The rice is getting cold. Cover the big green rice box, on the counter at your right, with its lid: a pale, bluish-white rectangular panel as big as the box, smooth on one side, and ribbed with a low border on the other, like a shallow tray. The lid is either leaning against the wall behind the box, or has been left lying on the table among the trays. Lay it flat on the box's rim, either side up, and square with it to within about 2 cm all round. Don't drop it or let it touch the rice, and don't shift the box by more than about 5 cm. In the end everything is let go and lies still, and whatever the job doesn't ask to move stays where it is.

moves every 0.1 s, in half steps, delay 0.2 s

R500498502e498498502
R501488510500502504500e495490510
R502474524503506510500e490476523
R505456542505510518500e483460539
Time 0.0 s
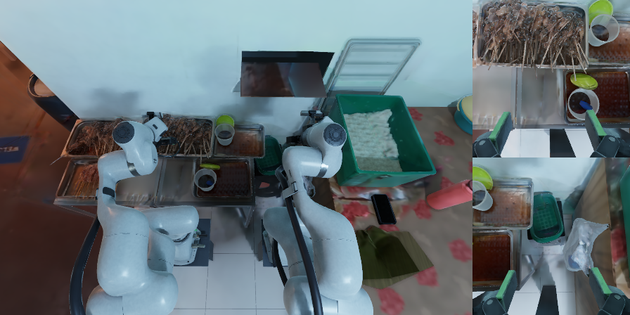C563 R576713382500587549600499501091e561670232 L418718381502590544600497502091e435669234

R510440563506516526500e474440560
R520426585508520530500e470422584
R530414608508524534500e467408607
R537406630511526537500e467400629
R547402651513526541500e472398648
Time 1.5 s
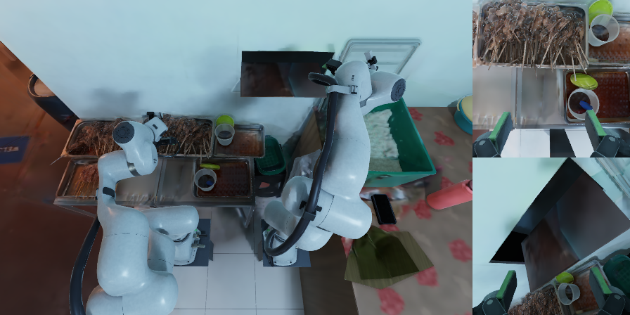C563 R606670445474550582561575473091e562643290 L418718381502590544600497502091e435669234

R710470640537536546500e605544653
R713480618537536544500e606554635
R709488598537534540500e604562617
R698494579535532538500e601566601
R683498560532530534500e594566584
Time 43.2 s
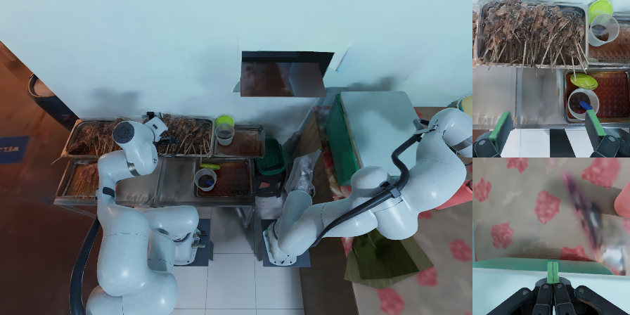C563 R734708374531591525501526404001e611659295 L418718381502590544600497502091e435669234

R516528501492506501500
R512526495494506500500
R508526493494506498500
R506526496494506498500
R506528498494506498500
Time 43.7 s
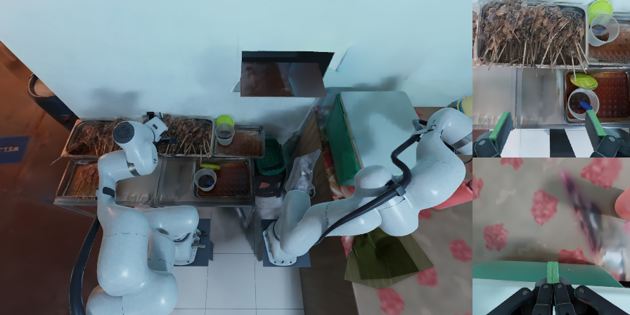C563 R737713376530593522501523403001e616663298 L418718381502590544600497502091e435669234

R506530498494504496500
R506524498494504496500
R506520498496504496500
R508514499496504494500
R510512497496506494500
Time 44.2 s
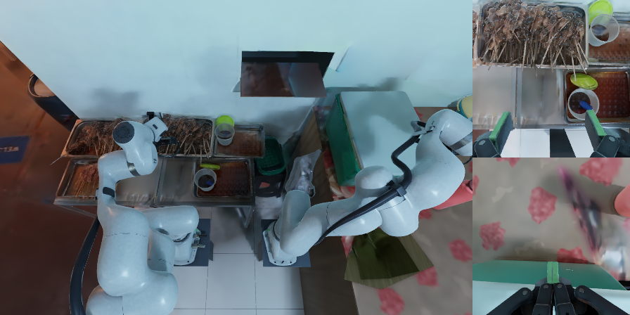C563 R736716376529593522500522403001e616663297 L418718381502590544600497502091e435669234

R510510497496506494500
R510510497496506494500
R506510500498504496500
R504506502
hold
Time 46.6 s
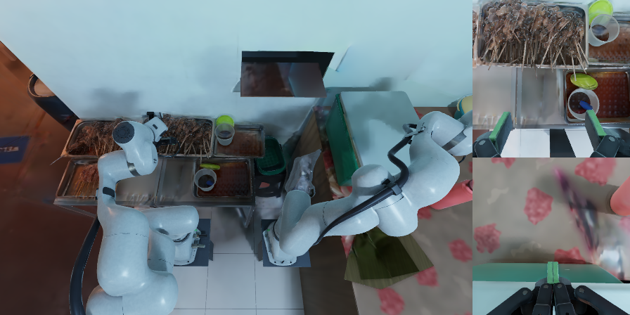C563 R733718375533593518499519402001e612660297 L418718381502590544600497502091e435669234

R464496496
R464498498
R464500498
R466502500502498506500
R470502502502498506500
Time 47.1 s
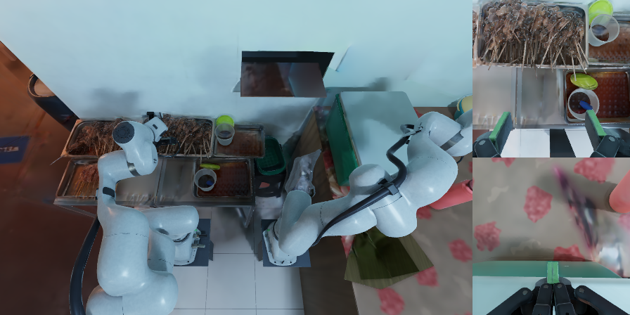C563 R731717375533593518499520402001e609658296 L418718381502590544600497502091e435669234

R472502504502498506500
R474502504502498506500
R474504504504498506500
R478502502502498506500
R484502501
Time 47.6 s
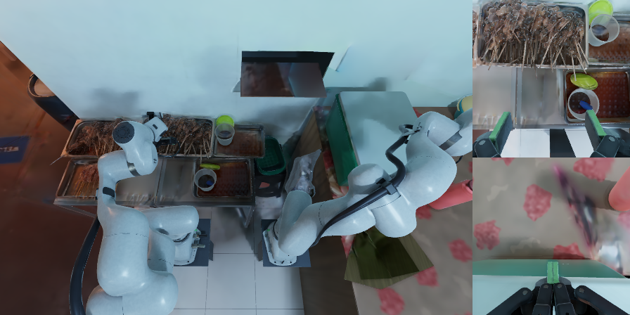C563 R729717375533593518498520402001e608657296 L418718381502590544600497502091e435669234

R492500501
R494502500
hold
hold
hold
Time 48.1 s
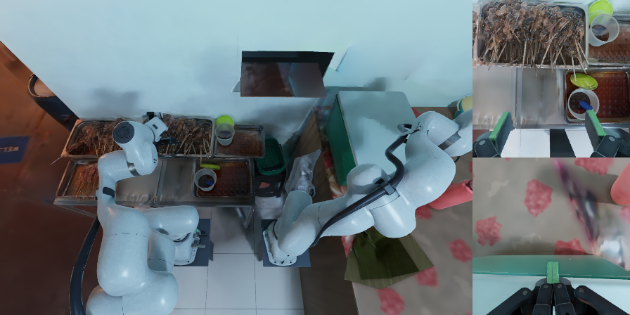C563 R727718375531593519498521402001e607656296 L418718381502590544600497502091e435669234

hold
hold
R512494499
R524488498
R530458498500500500518
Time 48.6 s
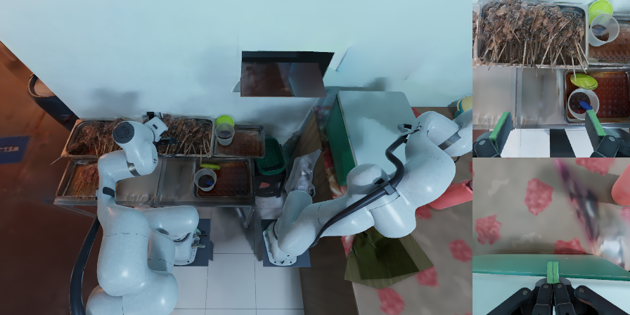C563 R727718375531593519499521402001e607656296 L418718381502590544600497502091e435669234

R536430502500500500518
R530394504502500500540
R519372509502500500540
R505366510502500500540
R493368511504500500540
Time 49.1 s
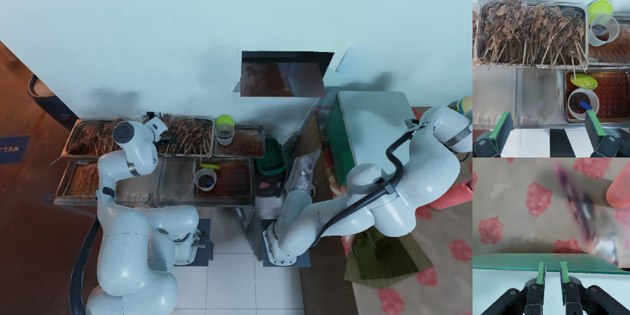C563 R728708374531593518499519402027e607656297 L418718381502590544600497502091e435669234

R490394507504500500540
R492418503502502500540
R500452498502502500533
R508476499502502502524
R512492497502502502515
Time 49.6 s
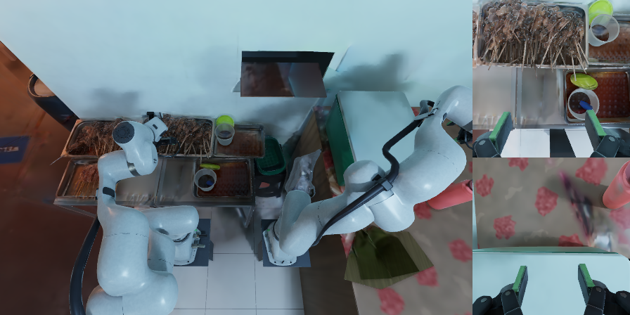C563 R724687375531593519500520402072e606656299 L418718381502590544600497502091e435669234

R516496497502502502506
R516496499
R516496499
R516498499
R514500499
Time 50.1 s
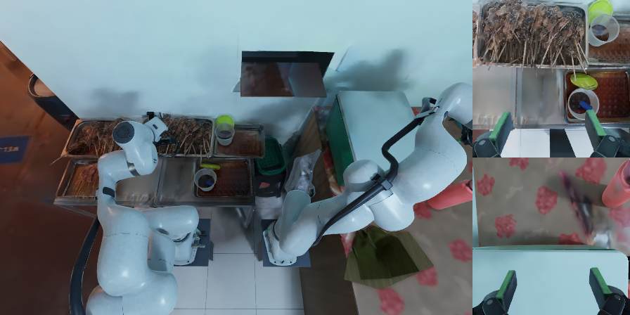C563 R724685375531593519499520402091e606656300 L418718381502590544600497502091e435669234

R510502499
R506500500
hold
hold
hold
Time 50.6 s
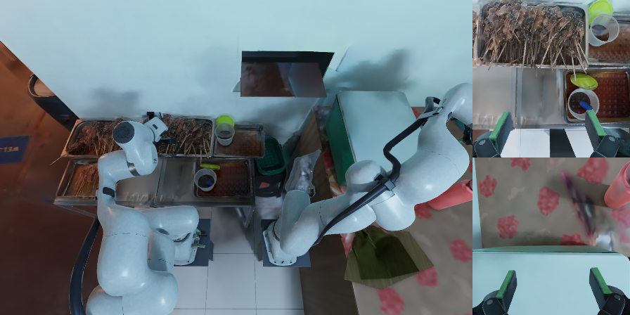C563 R725685375530593520499522402091e608657300 L418718381502590544600497502091e435669234

R502500496
R502500496
hold
hold
hold
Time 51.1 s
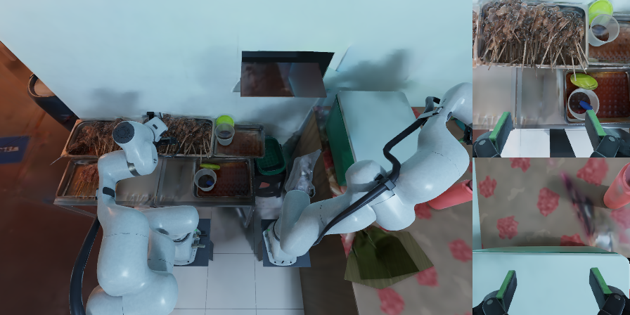C563 R726685375530593520499521402091e608658300 L418718381502590544600497502091e435669234

hold
hold
hold
hold
hold
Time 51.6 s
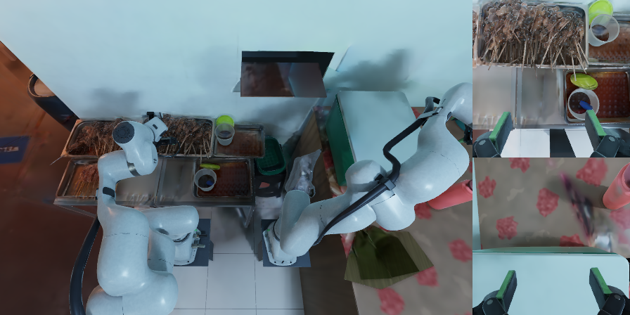C563 R726685375531593519499521402091e608658300 L418718381502590544600497502091e435669234

hold
hold
hold
hold
hold
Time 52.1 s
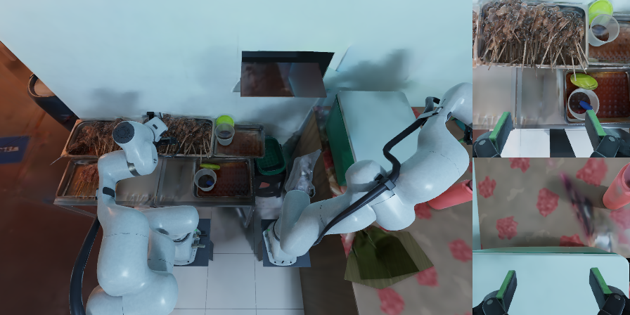C563 R726685375531593519499521402091e608658300 L418718381502590544600497502091e435669234

hold
hold
hold
hold
hold
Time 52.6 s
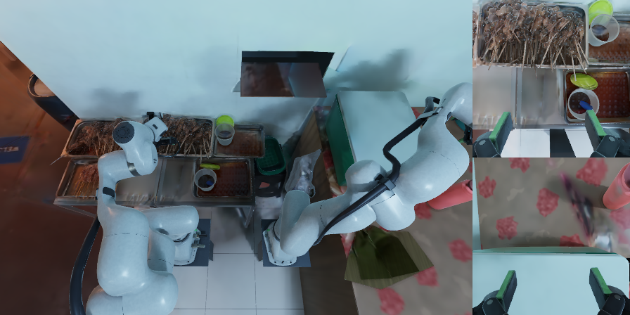C563 R726685375531593519499521402091e608658300 L418718381502590544600497502091e435669234

done
